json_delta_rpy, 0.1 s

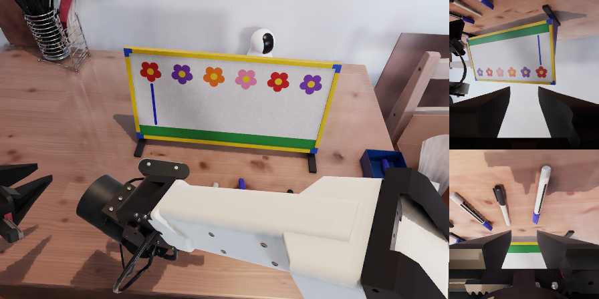R 280 70 85, 62 -7 -78, 10 99 -1, 36. L 253 264 210, 80 -49 -35, 53 85 1, 33. Camera 2 -11 586, 65 1 -76, 5 -100 3

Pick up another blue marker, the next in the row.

{"right": {"position": {"x": -0.7, "y": 3.6, "z": -2.2}, "grip": 0.43}, "left": {"position": {"x": -0.2, "y": 2.3, "z": 0.1}, "rotation": {"roll": 0.0, "pitch": 0.0, "yaw": 0.6}, "grip": 0.39}}
